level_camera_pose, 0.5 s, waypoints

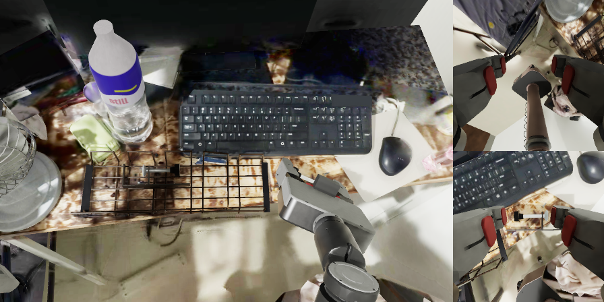R 231 758 293, 15 78 60, 91 12 -39, 102. L -324 603 13, -2 100 0, 67 2 74, 106. Camera 795, 6 91 42, 100 -7 0
R558689323515578560591512461102 L419651253498600500567502574106

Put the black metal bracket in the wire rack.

R558691323
